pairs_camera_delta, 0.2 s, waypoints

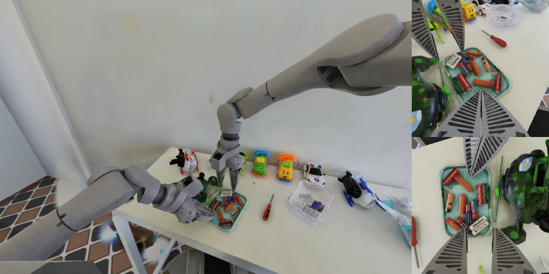R 91 211 708, 2 88 47, -79 -27 55, 56. L 21 294 618, 64 53 56, 36 43 -83, 0. Base. Camera 566, -2 -89 -46

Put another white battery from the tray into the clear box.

R: position x=+3 y=-2 z=+6 rotation rx=-0.5 ry=-14.7 rz=-8.3 grip=+1 | base forward=+0 left=+0 turn_left=+0.0
